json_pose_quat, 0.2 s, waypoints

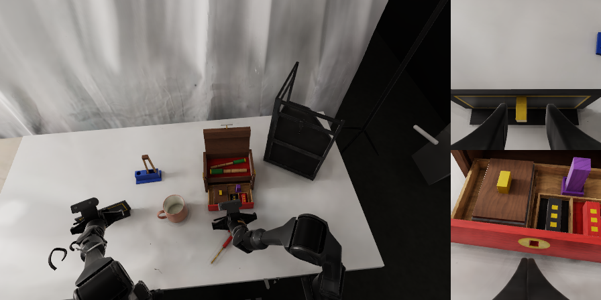R 281 -18 36, 69 11 -71, 15 -99 -1, 0. L 288 448 121, 67 25 -70, 31 -95 -5, 35. Camera -121 25 1057, 56 -4 -82, -9 -100 -1
{"right": {"position": [0.281, -0.018, 0.036], "rotation": [0.034, -0.922, -0.069, -0.379], "gripper": 0.000}, "left": {"position": [0.288, 0.448, 0.121], "rotation": [0.082, -0.911, -0.136, -0.381], "gripper": 0.035}}

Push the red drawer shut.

{"right": {"position": [0.281, -0.019, 0.035], "rotation": [0.032, -0.922, -0.065, -0.379]}, "left": {"position": [0.267, 0.447, 0.110], "rotation": [0.074, -0.914, -0.140, -0.374], "gripper": 0.036}}
